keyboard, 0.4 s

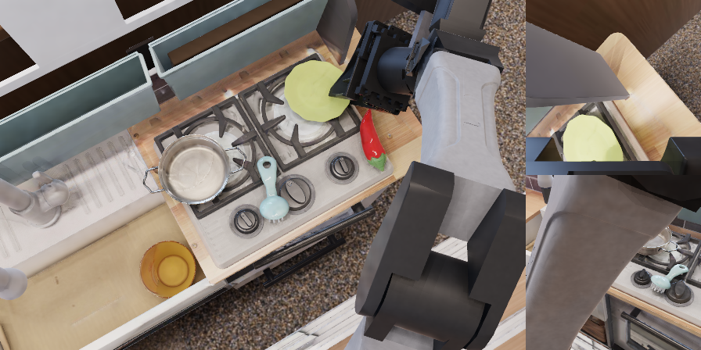R 116 727 293, -42 80 43, 85 51 -12, 35. Camera 767, 0 97 24, 100 0 0

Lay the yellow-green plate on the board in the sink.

> a4 f2
